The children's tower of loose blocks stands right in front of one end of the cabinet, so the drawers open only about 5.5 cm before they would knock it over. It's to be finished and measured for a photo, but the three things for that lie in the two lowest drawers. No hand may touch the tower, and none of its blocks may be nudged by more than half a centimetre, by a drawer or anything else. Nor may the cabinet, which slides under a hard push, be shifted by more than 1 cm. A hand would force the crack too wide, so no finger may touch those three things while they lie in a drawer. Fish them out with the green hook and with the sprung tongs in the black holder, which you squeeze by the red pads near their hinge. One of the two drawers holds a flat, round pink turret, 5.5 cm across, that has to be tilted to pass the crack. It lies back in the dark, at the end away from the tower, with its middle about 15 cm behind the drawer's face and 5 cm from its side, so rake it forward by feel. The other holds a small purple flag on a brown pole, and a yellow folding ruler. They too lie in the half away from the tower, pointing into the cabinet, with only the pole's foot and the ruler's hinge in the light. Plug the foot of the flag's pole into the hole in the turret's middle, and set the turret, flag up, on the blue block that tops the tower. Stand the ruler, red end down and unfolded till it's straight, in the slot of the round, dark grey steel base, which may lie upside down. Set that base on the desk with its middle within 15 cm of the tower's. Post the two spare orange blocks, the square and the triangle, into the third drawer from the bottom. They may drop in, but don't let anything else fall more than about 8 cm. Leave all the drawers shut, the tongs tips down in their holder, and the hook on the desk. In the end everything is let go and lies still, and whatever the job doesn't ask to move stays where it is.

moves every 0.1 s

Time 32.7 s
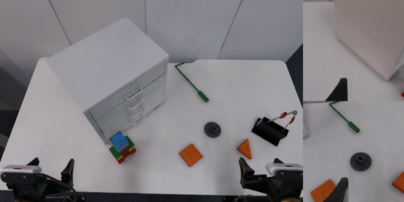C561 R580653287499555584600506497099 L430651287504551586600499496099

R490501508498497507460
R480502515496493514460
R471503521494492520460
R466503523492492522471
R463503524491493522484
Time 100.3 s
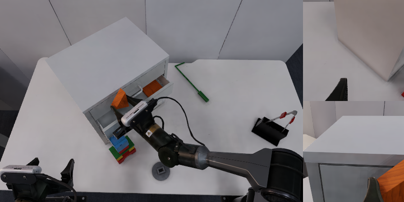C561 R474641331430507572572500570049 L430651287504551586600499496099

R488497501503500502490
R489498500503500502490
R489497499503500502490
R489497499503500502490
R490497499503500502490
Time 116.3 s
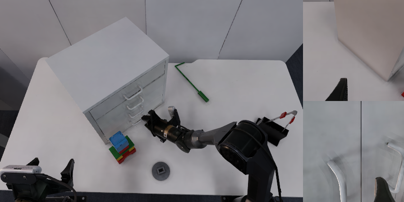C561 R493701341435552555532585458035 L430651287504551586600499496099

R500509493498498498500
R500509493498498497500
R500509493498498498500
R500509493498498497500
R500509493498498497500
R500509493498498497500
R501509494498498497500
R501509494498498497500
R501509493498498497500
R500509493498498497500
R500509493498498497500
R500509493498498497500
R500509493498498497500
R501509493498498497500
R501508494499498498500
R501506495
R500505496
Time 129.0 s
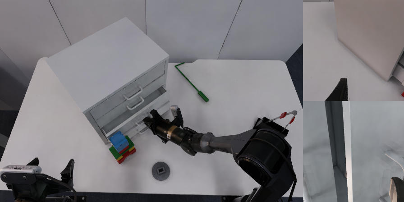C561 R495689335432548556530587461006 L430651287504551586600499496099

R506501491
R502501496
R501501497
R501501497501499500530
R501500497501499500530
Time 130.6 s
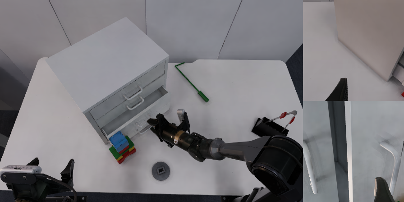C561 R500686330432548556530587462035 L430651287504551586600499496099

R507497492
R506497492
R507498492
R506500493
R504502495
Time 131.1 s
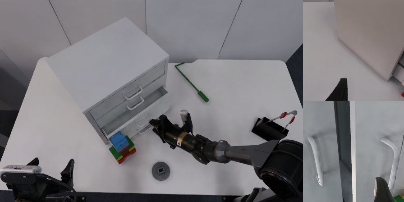C561 R502684329432547556529588462035 L430651287504551586600499496099

R503504496
R502504497
R502504497
R502504497
R502504497
R502504497
R501503497
R500501498
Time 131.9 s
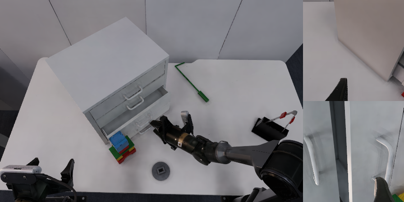C561 R502685328432548556530587462035 L430651287504551586600499496099

R500500499
hold
R512502508501501499500
R524504516501502498500
R533505522502503498500
R535504524503503498500
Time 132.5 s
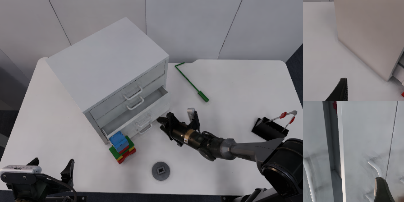C561 R511687333435550558532587461035 L430651287504551586600499496099

R534503524503503499500
R534503524504502499500
R522503515
R522505514503500498500
R526507517503500497500
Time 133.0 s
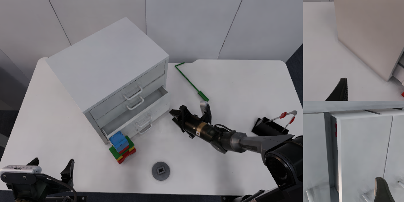C561 R523688342439548562533587465035 L430651287504551586600499496099

R532509522504500496500
R532510524505497494514
R531509526507495492514
R523506521507495493507
R520507519509492490500
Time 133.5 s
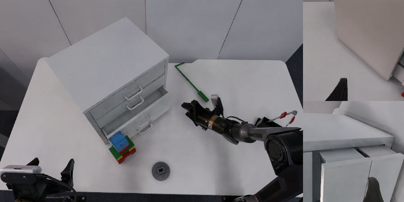C561 R537692351442551564543586471049 L430651287504551586600499496099

R520508519511490488500
R520509519513488485500
R518510517514487484500
R516510516514487484500
R516509516514487484500
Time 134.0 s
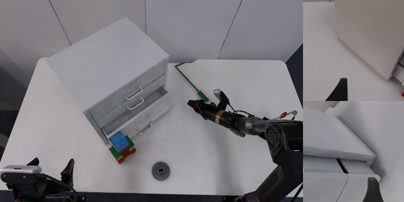C561 R546696357443553563563577493049 L430651287504551586600499496099

R516509517514488484500
R516509517515489484500
R516509516515490484500
R516509516515490483500
R516509517516491483500
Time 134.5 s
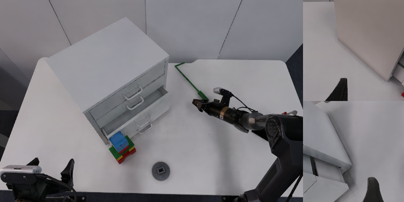C561 R553701363446554564579559517049 L430651287504551586600499496099

R516509517516491483500
R517509517516491483500
R518508518516492484500
R518508519516493484500
R518508519516493484500
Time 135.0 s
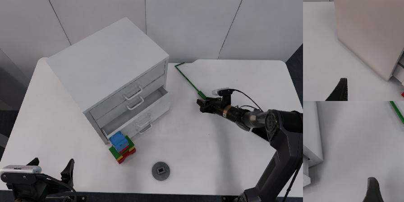C561 R560705368450554568586532539049 L430651287504551586600499496099

R512504515512495490500
R512503514511496491500
R511503513510496492500
R511504513511496491500
R508502510508498494500
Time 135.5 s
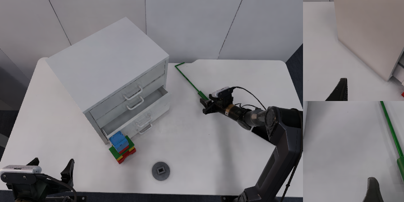C561 R564708372452552570586514549049 L430651287504551586600499496099

R507501509507499495500
R507501510506499496500
R508502510506499496500
R508502510506499496500
R508502510507498496500
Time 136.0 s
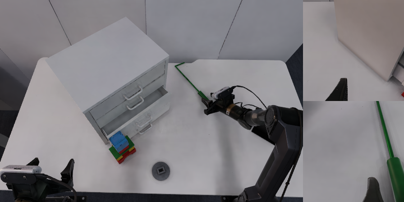C561 R567709374453551572585504553049 L430651287504551586600499496099

R506501509506499497500
R504499507504500498500
R502499505
R502498505
R502498505
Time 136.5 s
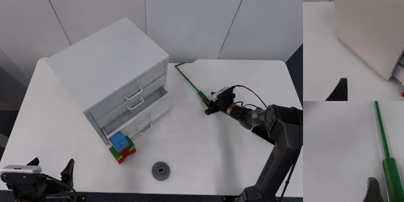C561 R568710375453550573584499554049 L430651287504551586600499496099

R502498505
R502499504
R502499504
R502499504
R502499505
R501498505
R501499504
R501499503
R500499503
R500499503
R500499503
R500499503
R500499502
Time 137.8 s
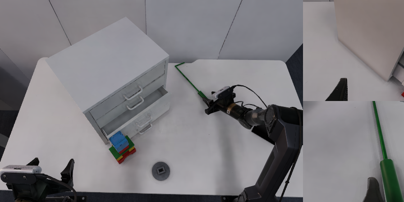C561 R568710376454550573584499554049 L430651287504551586600499496099

R500499502
hold
hold
R498507505
R496513509
R493518511
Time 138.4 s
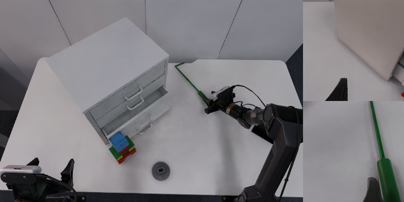C561 R569712378455549574585499553049 L430651287504551586600499496099

R492519511
R490519511501500501500
R490519511
R493512508
R495505504
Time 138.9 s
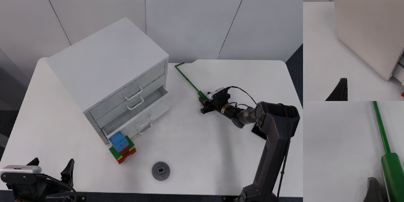C561 R567720382455549574585500552049 L430651287504551586600499496099

R496500501501500500460
R496499501501500500460
R496499500501499500466
R496500499500499500481
R496499499500499500482
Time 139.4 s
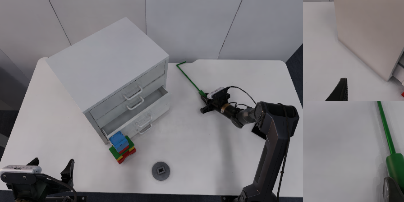C561 R567720382455549575586499552019 L430651287504551586600499496099

R496499499500499500482
R496477494
R496455488
R496460490
R496476494
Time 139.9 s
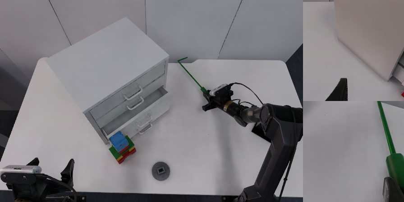C561 R567710381456547576586498551019 L430651287504551586600499496099

R497494496
R497500495
R497499496
R497499497
R497498497
R497498497
R497498497
R497498497
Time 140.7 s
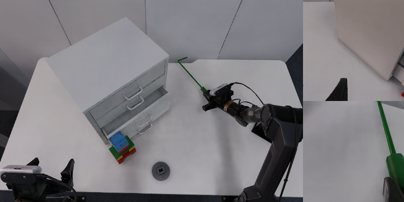C561 R567709380455548576586499551019 L430651287504551586600499496099

R496498497
R497498498
R498499499
R498499499
R498499499
R498499499
R498499499
R498499500
hold
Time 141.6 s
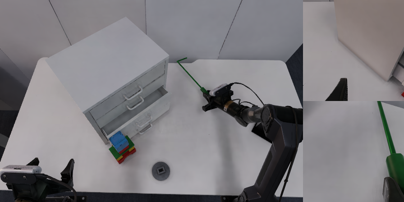C561 R566709379455549575585499552019 L430651287504551586600499496099

hold
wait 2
R496486483498502499490
R491473467495505498490
R487465455494506497490
R488463453494508496490
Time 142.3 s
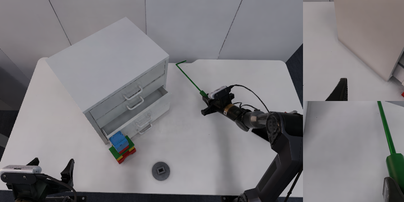C561 R562700368459554574587498550019 L430651287504551586600499496099

R490465452494509496490
R490466451495510496490
R491468450495510497490
R492469450495509497490
R494470450495508497490
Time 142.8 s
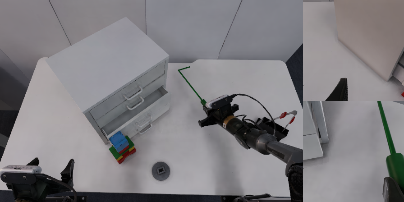C561 R557683347470560574591495541019 L430651287504551586600499496099

R496471450495507497490
R498472451495505497490
R499473451494503498490
R499472452493501499490
R500472454493501499490
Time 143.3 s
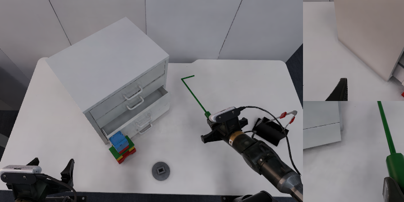C561 R555670326474565572593495537019 L430651287504551586600499496099

R497470457493497498490
R494467459493493499490
R488467461492488499490
R483468461491484498490
R477470466491481497490
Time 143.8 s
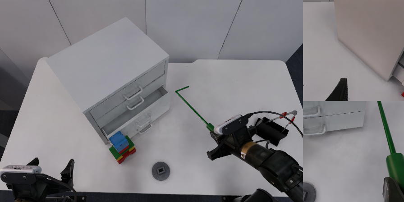C561 R551656310467572561586497550019 L430651287504551586600499496099

R474471471491480496490
R468476481492480496490
R466483488492481496490
R471492495493485496490
R474498500495489497490
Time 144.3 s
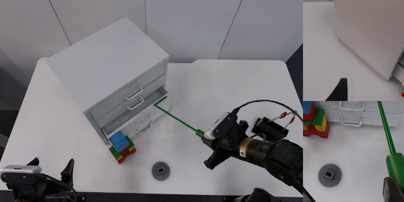C561 R541647303457578546571498570019 L430651287504551586600499496099

R477501504496493497490
R479502506497494497490
R481502506497496498490
R484502506498496499490
R486501505498497499490
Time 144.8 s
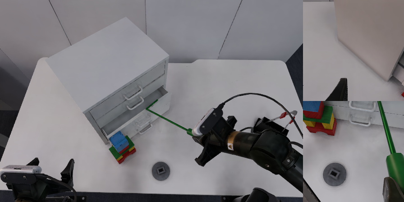C561 R535648305457581540567498574019 L430651287504551586600499496099

R486500505498497499490
R486500505499497500490
R487501505499497500490
R488501504498497500490
R490499504
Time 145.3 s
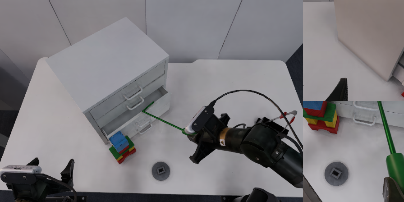C561 R531649306458583537565499576019 L430651287504551586600499496099

R492498503
R494499503
R494499503
R495499503
R495499503
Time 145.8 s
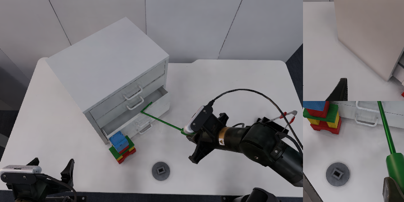C561 R531649306458583536564499577019 L430651287504551586600499496099

R495499502
R495499503
R495499503
R495499503
R495499503
R495499502
R496500502
R498500502
R498500501
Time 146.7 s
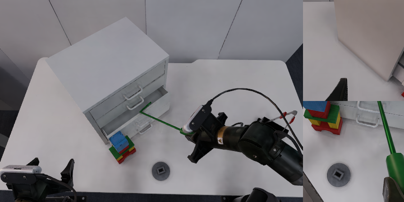C561 R530649306457583536563499577019 L430651287504551586600499496099

R498499501
R498499502
R498499502
R499500502
hold
R499500501
R499500502
R499500502
R499500502
hold
R490507511
R482514521501501500490
R480516524
R478517526501502501490
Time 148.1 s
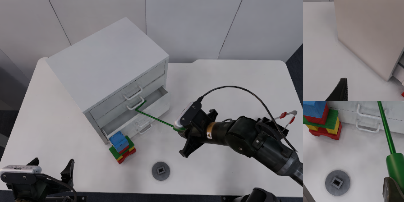C561 R524653311458583535563500577019 L430651287504551586600499496099

R477517528
R479515526
R479515527503502502490
R477517528504502503490
R481514524504502503490
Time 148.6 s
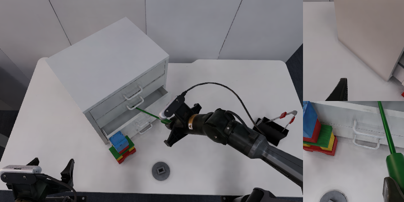C561 R515662321457582537565500576019 L430651287504551586600499496099

R481514526504502504490
R480515528505503505490
R483512524505502504490
R481513525505502505490
R479515527505502505490
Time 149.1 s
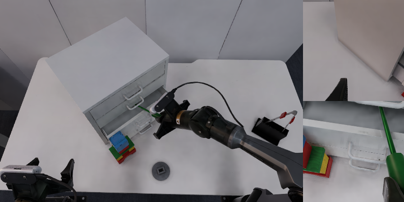C561 R507669331453578541566500575019 L430651287504551586600499496099

R482513524505502504490
R489511526504503503490
R496509529504505503490
R509503529502507501490
R521498526500508499490
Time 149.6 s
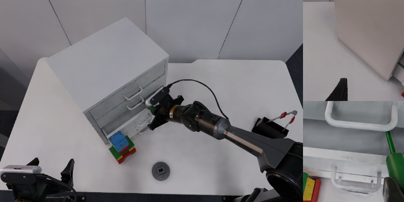C561 R504674341453575547571500570019 L430651287504551586600499496099

R524492511497505496490
R523489496494502494490
R519484485492500492490
R518480482491499492490
R518478483490498490490
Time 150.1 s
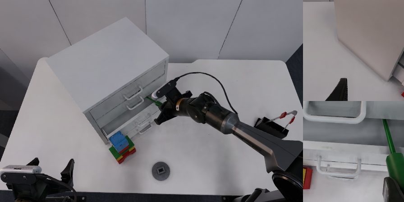C561 R512669341461582542573499568019 L430651287504551586600499496099

R517476484490497490490
R516474486488497489490
R515473488488497488490
R511482491491498491490
R507493493494499495490
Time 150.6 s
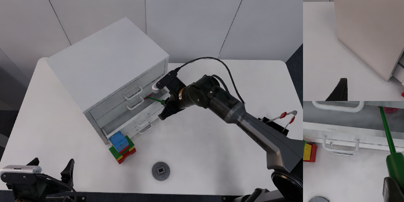C561 R516659338471591530570499571019 L430651287504551586600499496099

R505500496497500497490
R504502497
R503502497
R503502497
R504502497
R504503497
R504502497
R503502497
R503502496
R504502496
R504502497
R504502497
R504502496
R504502496
R504502497
R504502497
R504502496
R504502496
R504503497
R504502497
R504502496
R504502496
R504502497
R504499497496499497490
R505494497495498495490
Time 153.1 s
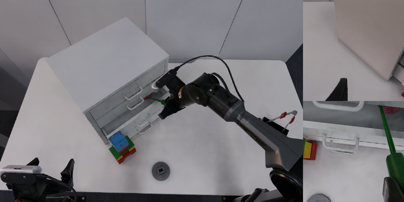C561 R516658338472592529570499572019 L430651287504551586600499496099

R505495497495499495490
R505499496496499496490
R506508492502502503490
R507516487508504508490
R512513480510504511490
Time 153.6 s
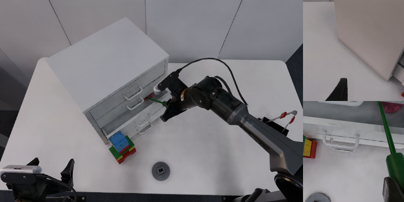C561 R518660335469590532570499571019 L430651287504551586600499496099

R515504476510504511490
R520494471508502508490
R523487469506501506490
R521487473504501504490
R522487472504501504490
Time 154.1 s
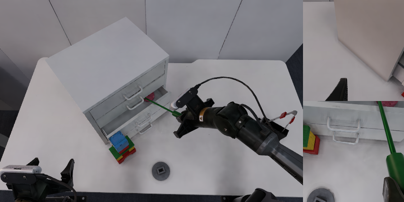C561 R526658325462583540572499569019 L430651287504551586600499496099

R523488469503500504490
R523488469503500503490
R526488470503501504490
R530489470503503504490
R528490474503503504490
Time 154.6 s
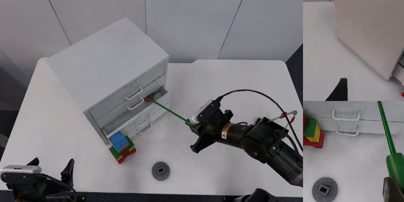C561 R536652313457578547574500568019 L430651287504551586600499496099

R533498486504509503490
R538506496504514502490
R529507500503511501490
R529509508504514501490
R532510514506517502490
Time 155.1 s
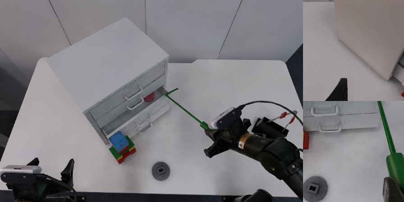C561 R548654312463574556583500555019 L430651287504551586600499496099

R525508512505513502490
R523511517505513501490
R524514522505514501490
R522514522505513501490
R519516526505511500490
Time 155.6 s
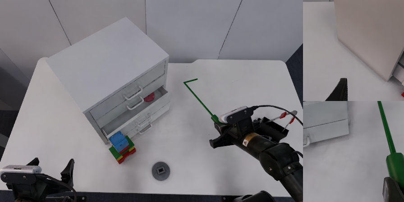C561 R558658320473569567593499538019 L430651287504551586600499496099

R516521530504510500490
R514522530504509499490
R513523532504508500490
R512524533504507500490
R512524533504506499490
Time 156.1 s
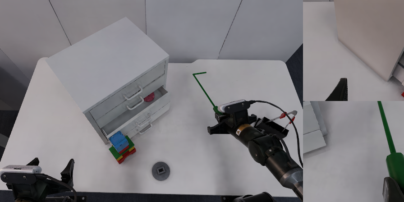C561 R563669333482567572597498526019 L430651287504551586600499496099

R511525533504506500490
R512525533505506500490
R511525533505506500490
R512525533506506499490
R514525533505506499490
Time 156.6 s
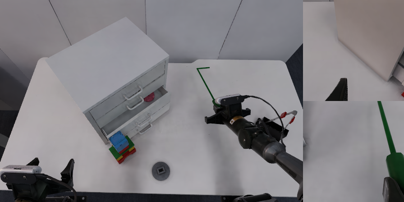C561 R567681347488564576598497518019 L430651287504551586600499496099

R515525533506507501490
R509515523505504501490
R508513524505503501490
R509515528506503501490
R511520533506504501490
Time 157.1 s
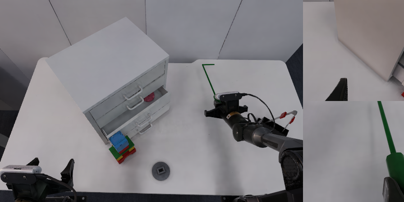C561 R572691358493560580599497511019 L430651287504551586600499496099

R508514524505503501490
R508514524506503501490
R510517527506504501490
R512521532507504502490
R509514524506503502490
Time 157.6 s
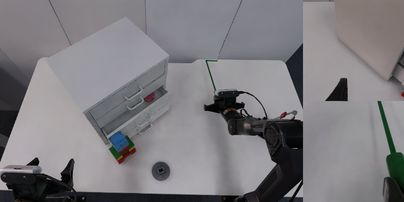C561 R576700369497555583600498505019 L430651287504551586600499496099

R508516522506503502490
R508520524506503501490
R509523526506503501490
R507515518504502501490
R504513511503502501490
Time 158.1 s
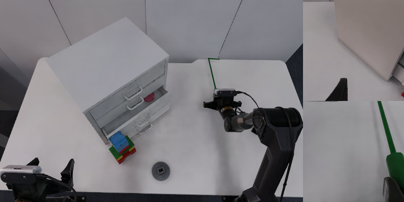C561 R579710377500551586600499501019 L430651287504551586600499496099

R502514507503501501490
R501515506
R501509504
R501507503
R501506503
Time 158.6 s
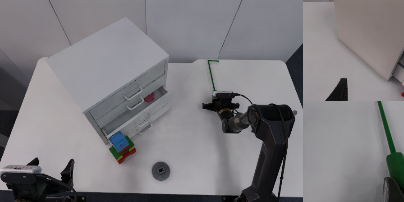C561 R580716378501550587600499500019 L430651287504551586600499496099

R500506502
R500505502
R499505502
R499505502
R499504502
